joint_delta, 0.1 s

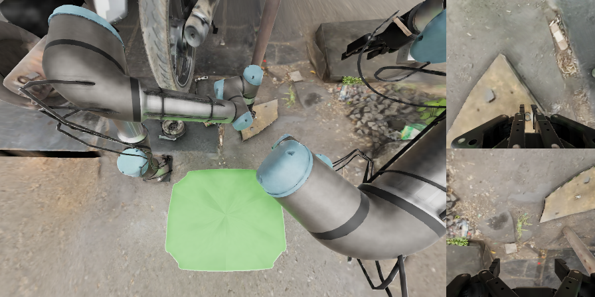R joints 46 -127 108 -93 -71 -42, 373 -468 413, 48 0 -88, -3 100 -2, 88. L joints 19 -68 100 -122 -90 -50, 319 -98 72, 0 0 -100, 35 94 0, 13. Camera -110 6 744, 32 1 -95, 3 -100 -1

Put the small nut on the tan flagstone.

L490581416503500558487
